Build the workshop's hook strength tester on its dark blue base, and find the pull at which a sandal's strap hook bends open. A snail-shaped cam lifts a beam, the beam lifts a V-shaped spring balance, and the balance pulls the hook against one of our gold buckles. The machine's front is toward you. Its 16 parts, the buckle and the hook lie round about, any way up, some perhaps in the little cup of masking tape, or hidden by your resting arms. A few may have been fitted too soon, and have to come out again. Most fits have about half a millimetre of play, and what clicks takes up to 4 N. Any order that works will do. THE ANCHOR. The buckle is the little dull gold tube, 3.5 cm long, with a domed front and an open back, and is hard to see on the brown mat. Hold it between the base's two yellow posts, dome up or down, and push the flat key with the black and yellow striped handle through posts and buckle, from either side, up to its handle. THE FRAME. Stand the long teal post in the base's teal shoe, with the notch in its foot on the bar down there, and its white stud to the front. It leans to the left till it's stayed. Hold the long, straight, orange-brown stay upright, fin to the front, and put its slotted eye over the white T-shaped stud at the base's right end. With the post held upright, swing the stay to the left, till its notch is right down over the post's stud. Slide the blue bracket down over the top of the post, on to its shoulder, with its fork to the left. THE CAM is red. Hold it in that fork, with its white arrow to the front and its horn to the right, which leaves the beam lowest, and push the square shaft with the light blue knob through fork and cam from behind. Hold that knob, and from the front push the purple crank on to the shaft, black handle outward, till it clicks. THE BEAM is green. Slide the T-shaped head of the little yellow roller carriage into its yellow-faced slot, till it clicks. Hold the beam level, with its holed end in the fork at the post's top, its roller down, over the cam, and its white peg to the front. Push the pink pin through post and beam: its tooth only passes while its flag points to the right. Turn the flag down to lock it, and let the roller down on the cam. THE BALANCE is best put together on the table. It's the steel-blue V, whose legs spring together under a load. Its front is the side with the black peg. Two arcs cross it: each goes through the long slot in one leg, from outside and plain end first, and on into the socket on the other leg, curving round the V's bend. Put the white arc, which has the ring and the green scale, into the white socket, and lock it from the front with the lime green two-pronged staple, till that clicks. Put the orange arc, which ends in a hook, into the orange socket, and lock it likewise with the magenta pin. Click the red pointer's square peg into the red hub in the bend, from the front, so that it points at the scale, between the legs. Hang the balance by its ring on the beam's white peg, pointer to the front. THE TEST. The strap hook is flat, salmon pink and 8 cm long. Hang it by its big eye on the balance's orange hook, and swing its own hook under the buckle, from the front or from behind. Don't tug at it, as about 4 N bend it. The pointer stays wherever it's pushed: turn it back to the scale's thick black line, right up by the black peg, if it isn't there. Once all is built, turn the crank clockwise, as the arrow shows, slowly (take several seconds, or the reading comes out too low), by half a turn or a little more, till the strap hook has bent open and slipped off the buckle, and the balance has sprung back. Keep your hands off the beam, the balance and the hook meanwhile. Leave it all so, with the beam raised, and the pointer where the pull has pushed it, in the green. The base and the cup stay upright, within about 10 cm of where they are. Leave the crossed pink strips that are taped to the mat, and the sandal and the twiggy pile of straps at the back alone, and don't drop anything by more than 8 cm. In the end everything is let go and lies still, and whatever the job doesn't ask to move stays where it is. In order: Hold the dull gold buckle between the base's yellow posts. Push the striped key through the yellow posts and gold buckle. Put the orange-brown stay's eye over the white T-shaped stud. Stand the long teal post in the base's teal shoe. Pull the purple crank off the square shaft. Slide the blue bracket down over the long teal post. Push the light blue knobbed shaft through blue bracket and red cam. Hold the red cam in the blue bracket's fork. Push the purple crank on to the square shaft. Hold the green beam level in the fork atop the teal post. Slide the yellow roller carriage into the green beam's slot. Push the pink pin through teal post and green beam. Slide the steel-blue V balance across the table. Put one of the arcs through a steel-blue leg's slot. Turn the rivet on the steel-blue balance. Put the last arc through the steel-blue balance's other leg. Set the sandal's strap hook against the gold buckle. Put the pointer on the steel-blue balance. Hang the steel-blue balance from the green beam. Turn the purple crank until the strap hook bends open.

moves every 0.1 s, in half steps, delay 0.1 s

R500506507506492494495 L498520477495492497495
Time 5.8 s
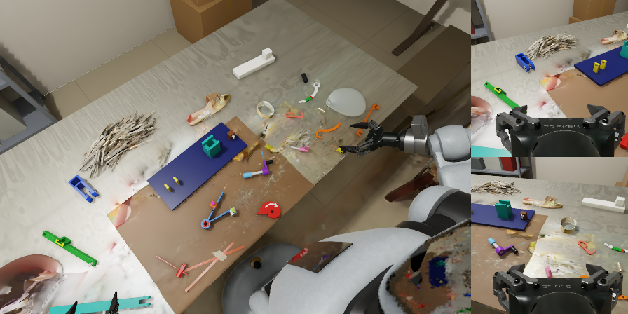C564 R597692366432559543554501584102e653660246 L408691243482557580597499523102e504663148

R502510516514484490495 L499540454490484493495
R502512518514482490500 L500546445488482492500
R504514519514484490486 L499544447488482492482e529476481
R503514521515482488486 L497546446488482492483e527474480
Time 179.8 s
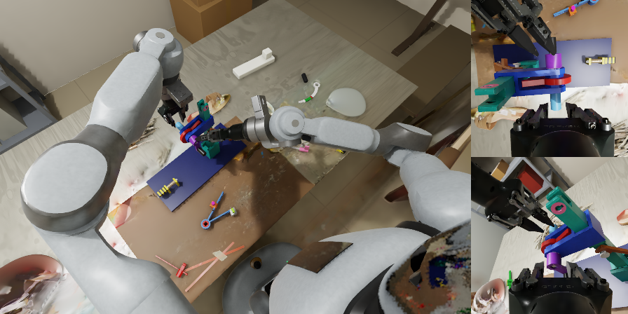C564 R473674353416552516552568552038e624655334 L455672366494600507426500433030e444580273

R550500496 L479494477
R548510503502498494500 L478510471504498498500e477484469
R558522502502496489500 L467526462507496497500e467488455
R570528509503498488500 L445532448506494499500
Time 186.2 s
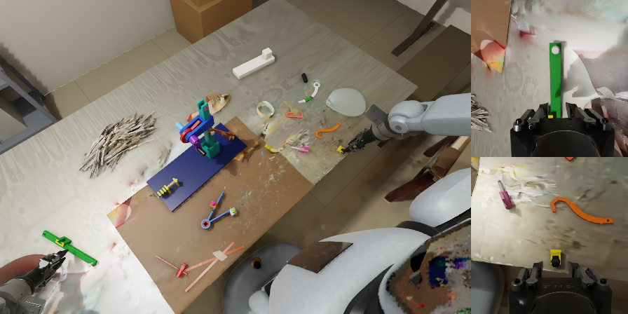C564 R617729374481597516566500575042e666586317 L353733271498585553462549421030e415602206

L496498502
hold
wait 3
R497518505 L499514509
R492536509 L499528521498498499500
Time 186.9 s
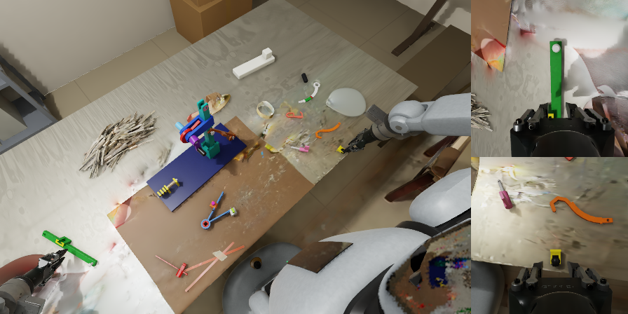C564 R617730374481597516566500575042e666587318 L353733271497584554462549421030e415603206

R493540507 L498528522
R496530507 L496520517
R498518506 L497512505e500508533
R501510503 L500508504e501502532
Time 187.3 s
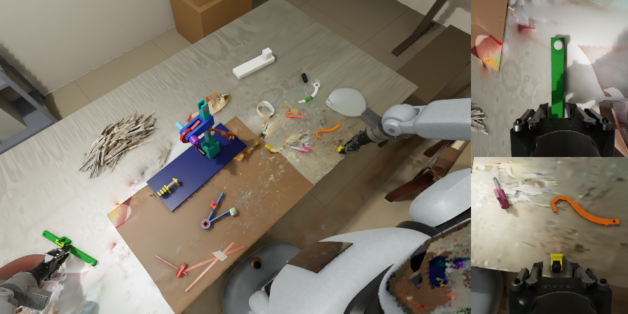C564 R615736375481597516566501575042e667594318 L353738275497585553463549421030e415607212

R502504501 L498504499
R503502502 L496502500
R502502501501500498460 L498502499500500500470
R503502499501500498460 L500500500500500500470
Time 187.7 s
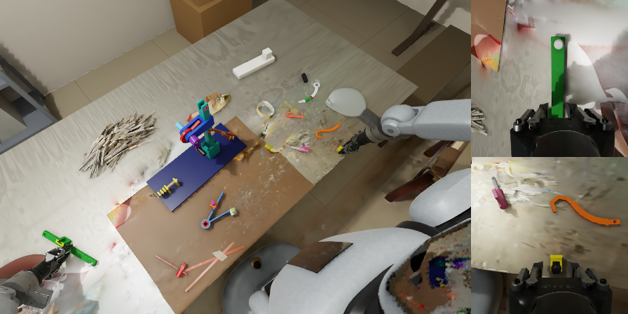C564 R616737376481597517566500575037e667595318 L353738275497585553463548421025e415607215

R499500497500500500469 L500500500500500500480
R499500497500500500482 L500500500500500500481
R499502497500500500482 L500500500500500500481
R499502497500500500482 L500500500500500500481
R501476498 L500476500
R500450500 L500450500
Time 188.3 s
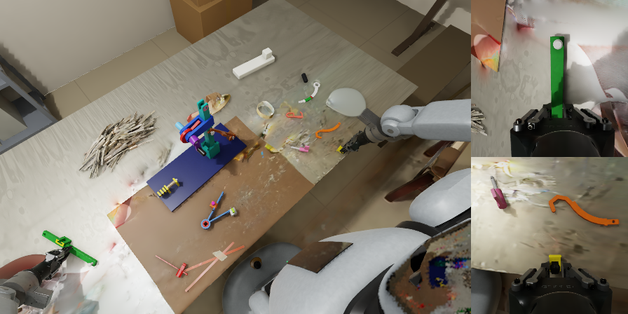C564 R616736375482597517566500575019e667594318 L353738275497585553463548421020e415606215

R500434504 L500434504e499444483
R497434505 L505438503e501446484
R498460503e486454503 L506466502
R498486503e491478506 L504490500
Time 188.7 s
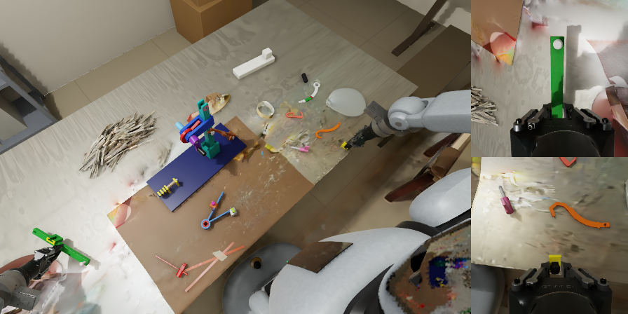C564 R616725375482597517566500575019e666584317 L352726276497585553463548421020e414597212

L505504496
hold
R497496505
R497496505
